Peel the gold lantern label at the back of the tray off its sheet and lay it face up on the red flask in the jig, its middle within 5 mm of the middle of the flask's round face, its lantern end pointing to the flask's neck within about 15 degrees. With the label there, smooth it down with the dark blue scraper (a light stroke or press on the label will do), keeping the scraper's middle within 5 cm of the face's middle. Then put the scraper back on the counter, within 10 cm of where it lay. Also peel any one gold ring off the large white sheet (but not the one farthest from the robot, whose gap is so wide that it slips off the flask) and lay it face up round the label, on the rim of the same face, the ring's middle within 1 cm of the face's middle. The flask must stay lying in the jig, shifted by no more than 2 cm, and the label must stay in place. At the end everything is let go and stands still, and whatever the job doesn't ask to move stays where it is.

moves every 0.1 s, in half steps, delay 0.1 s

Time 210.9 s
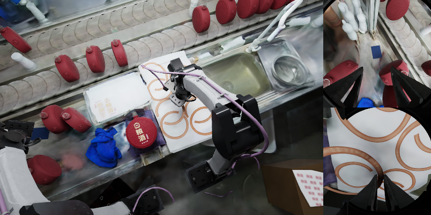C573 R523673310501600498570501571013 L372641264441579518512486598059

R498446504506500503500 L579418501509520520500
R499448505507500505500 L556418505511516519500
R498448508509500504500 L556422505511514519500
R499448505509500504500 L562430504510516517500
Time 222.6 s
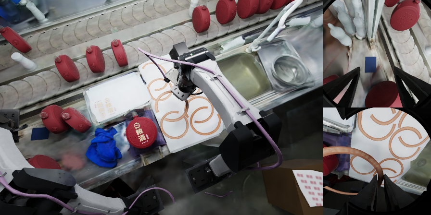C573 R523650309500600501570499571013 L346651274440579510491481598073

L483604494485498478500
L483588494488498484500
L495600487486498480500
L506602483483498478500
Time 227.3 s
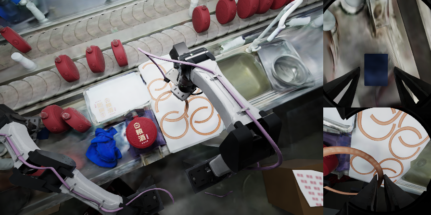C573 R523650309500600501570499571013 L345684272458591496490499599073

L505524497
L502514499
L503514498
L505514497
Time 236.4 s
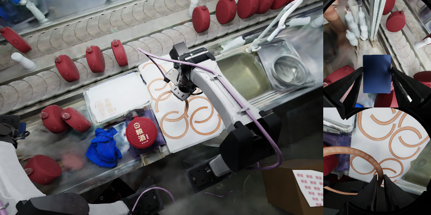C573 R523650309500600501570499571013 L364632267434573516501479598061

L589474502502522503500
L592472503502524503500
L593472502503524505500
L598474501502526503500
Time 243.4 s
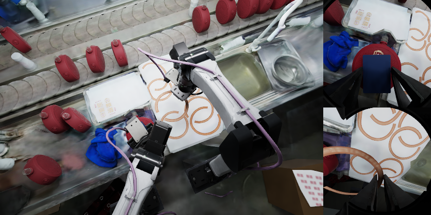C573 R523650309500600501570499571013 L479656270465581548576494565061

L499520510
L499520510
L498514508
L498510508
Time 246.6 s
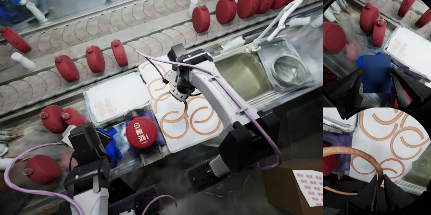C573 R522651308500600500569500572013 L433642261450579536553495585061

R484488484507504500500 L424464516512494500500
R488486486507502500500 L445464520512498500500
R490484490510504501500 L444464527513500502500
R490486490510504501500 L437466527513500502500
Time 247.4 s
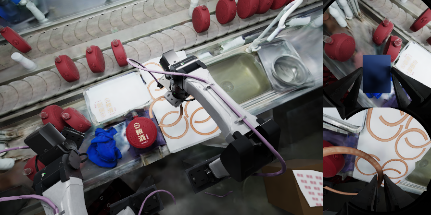C573 R517650303501600504569497572013 L412640260446578530541493591061

R488486486510504501500 L413468529515492505500
R490486490510504501500 L434470529515496505500
R491486492510504501500 L436470530515498505500
R491488492509504499500 L429468529515496505500
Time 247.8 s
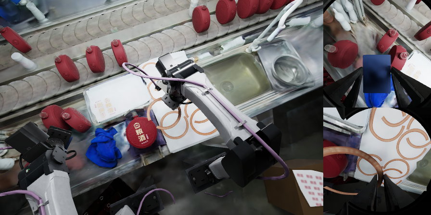C573 R515650301501600506570495572013 L400640260443578527535492593061

R489488488509504499500 L409466530515492505500
R491488492509504499500 L431470528513496506500
R491488492510504501500 L433472527513496506500
R490486490510504501500 L430472527512496505500
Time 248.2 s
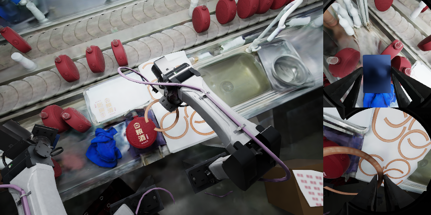C573 R513650299502600508570493571013 L389639261441577525528491595061

R488488486510504501500 L409470527513492506500
R491488492510504501500 L429472525512494505500
R491488492510504501500 L432476523512494505500
R489488493510504501500 L426476524512492505500
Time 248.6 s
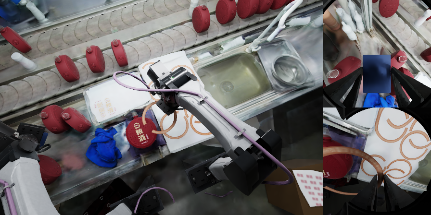C573 R510649296502599510570491571013 L375638262438575522522490597061

R485488490512504500500 L412476523512490505500
R484488488512504500500 L406488522512486505500
R486490487512506500500 L411498521511484503500
R487490489512506500500 L414504519511484503500
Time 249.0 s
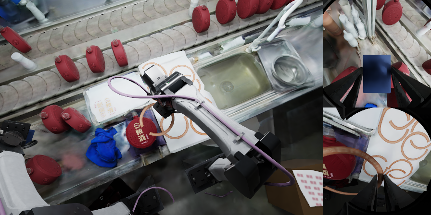C573 R507649294502599513569489571013 L363639264436574520516488598061

R483490487513506502500 L417514520506488499500
R479490484513506502500 L419524516503490494500
R485488490510506501500 L443518514501494495500
R486490492508506502500 L455534514499496491500
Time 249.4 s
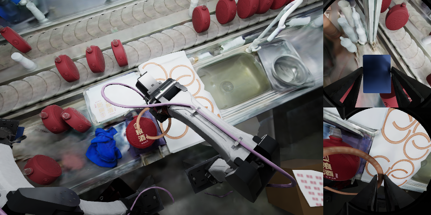C573 R504649290503599515569487571013 L349643266435574516510487599061

R486490492508506502500 L462546515497498488500
R486490492508504502500 L460542518498498489500
R484492488505504501500 L461556516497498488500
R483494487505504501500 L464564514496498486500
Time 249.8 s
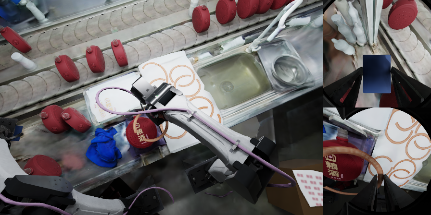C573 R501649288503599516569486571013 L343651268439578513508490599061

R486494492505506501500 L469550513498498489500
R482496489505504501500 L478560510496500486500
R481498488505506501500 L488568507494500482500
R483498491504504500500 L492552507496500486500
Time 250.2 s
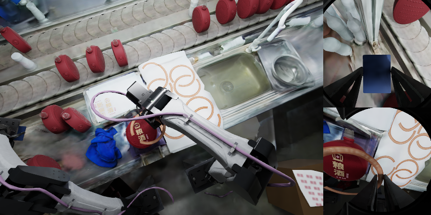C573 R498649285502599517570486570013 L338661269443582510507493600061

R482500489504504500500 L502564503495500484500
R483502491504504500500 L509566499494500482500
R484502493504504500500 L506556503496500486500
R484504496504504500500 L505552504497500488500
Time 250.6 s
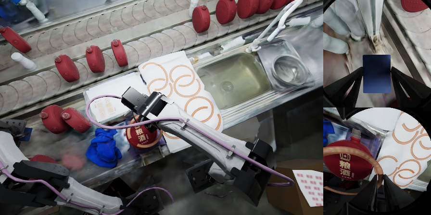C573 R496649282502598517570486571013 L338671269449586506506497600061

R486504499503506498500 L506546503497500488500
R487506501503504498500 L503536505499500491500
R489504502 L503528505500500493500
R490498503504504500500 L505526504500500493500
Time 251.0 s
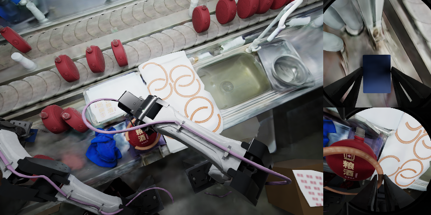C573 R494651281503599517570486570013 L339677269453588504506499600061

R489498504505504501500 L503524505500500493500
R489498504504504500500 L503524505500500493500
R489498504 L505524504500500493500
R491498508 L505520504500500493500
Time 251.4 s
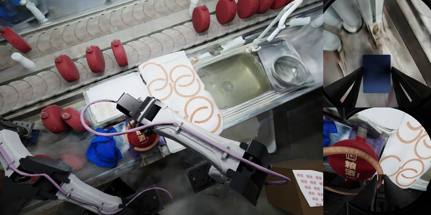C573 R493651280503599517570486570013 L339680269454589503506500600061

R491496508 L503518505501500495500
R491494508505502501500 L503518505501500495500
R491494508505502501500 L505514504501500495500
R491494508 L503512505501500495500
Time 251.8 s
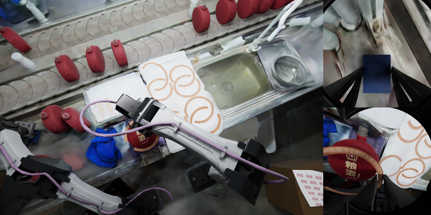C573 R493651279503599517570486570013 L339682268455589502506501600061

R492494509505502501500 L503508505
R492494509 L503506505
R493494511 L503506505
R493494508 L503506505
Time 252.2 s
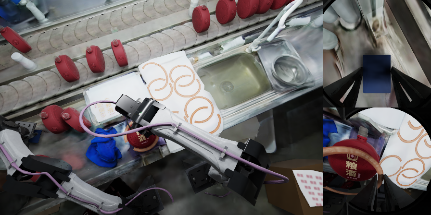C573 R493651280503598517571486569013 L339682268456590502506501600061

R495496507 L503506505
R498498504 L505506504
L504504502
hold
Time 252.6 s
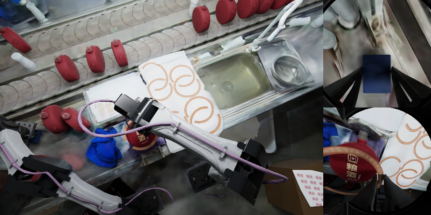C573 R492650280503598519571485569013 L340683269457590502506501600061

hold
hold
hold
R498512501 L498506501
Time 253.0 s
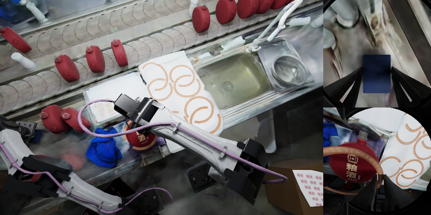C573 R492651281503598519571485569013 L340683269458590503506500600061

R494520501 L498512501
R496524500 L498514501
R497528499501500497500 L498516501
R503530498 L500516500
R505532497 L500518500
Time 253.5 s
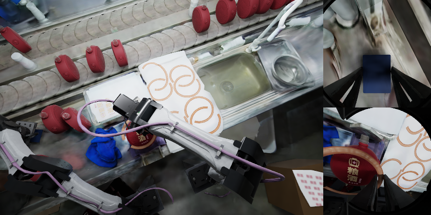C573 R490652281501598520571485569013 L339684269457590503506500600061

R507530496 L502520499
R506528499 L502522499
R508528498 L503526498
R508524498 L503524498
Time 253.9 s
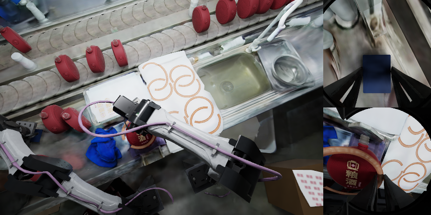C573 R489655282501598521571484568013 L339684269456590503506499600061

R511520496 L505522497
R511516496 L503518498
R511514496 L503516498
R513514495 L503514498
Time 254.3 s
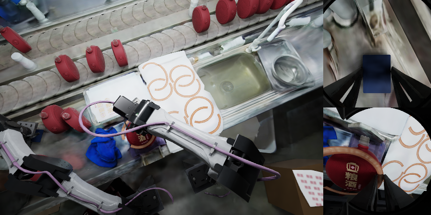C573 R489656282501598521571485568013 L339685269457590503506499600061

R513514495497502495500 L503514498
R511512496 L503512498
R507508496 L502506499
R506504499
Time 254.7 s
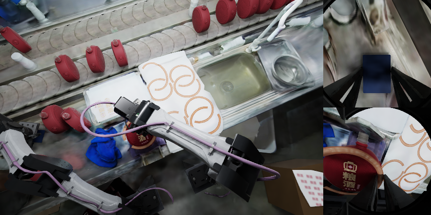C573 R490657281503598520571484568013 L340687269457590503506500600061

R503502498
hold
hold
hold
hold
hold
hold
L500496500
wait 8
R500500500500500500514 L500496500500500500514
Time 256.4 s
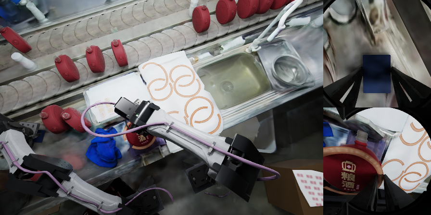C573 R491658281503598520572484568013 L340688269457590503506500600061

R500500500500500500507 L500496500500500500514
L500498500500500500509
hold
hold
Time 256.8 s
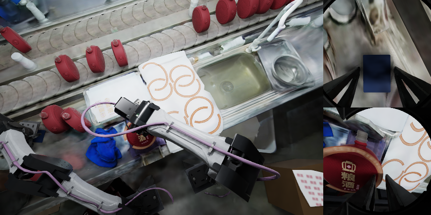C573 R491658281503598520572484568021 L340688269457590503506500600074

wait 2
R502488499 L497482502502500503500
R502476496 L493468504503500505500
R503448494 L488436507506500510500
R501422490 L483402510509500516500
R500408488 L479368512515500522500
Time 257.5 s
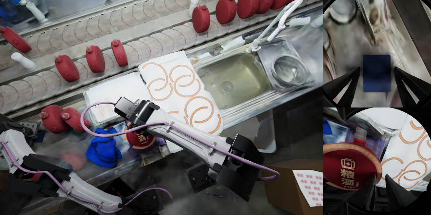C573 R491654281505598519572483568021 L340686269457590503506500600074

R506408483 L476344514517500525500
R512432484 L480376509515500522500
R511454487 L487424505508500514500
R508472491 L492468502504500507500
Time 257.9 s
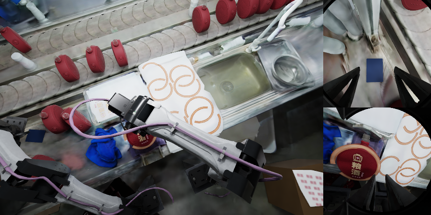C573 R491645279505598519571483568021 L337668271448585509506494600074

R504476495 L496490500
R501476497503498505500 L496490500
R499476498504498507500 L496490500
R497476499504498507500 L496490500
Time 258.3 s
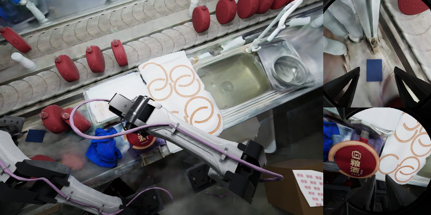C573 R492645279506598518571483568021 L337667271448585509506494600074

R496482500503498505500 L496490500
R496490500 L496492500
L496492500
L497492502
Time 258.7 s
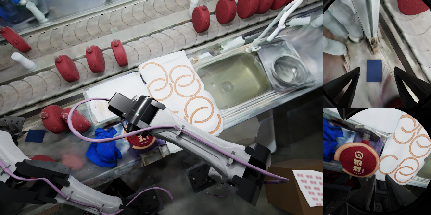C573 R492642279503598520572484568021 L337667271448585509506494600074

R500504500 L497492499
L497492499
L497492499
L498494501
L498494501
L498494501
L498494501
L498494501
L499494503
L498494501
L498494501
L498494501
L500496500
hold
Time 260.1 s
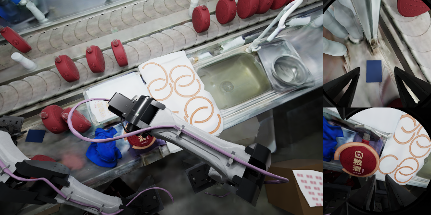C573 R492642279503598520571484568020 L336667271447584509506493600074

hold
hold
hold
L502504499
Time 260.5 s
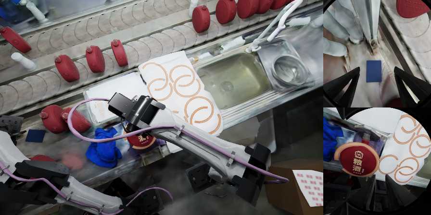C573 R492642279503598520571484568020 L336666271447584509506493600074

L502504499
L502504499
hold
hold
